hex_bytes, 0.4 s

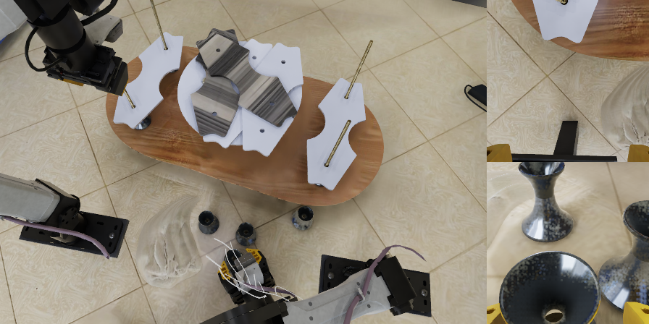R -22 839 125, -45 32 84, 88 -1 48, 56. L -264 495 379, -8 99 14, 96 11 -24, 57. Camera 875, -1 91 41, 100 1 0

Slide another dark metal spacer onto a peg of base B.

7FC7CE8068087FA7F6760800800800800800800677
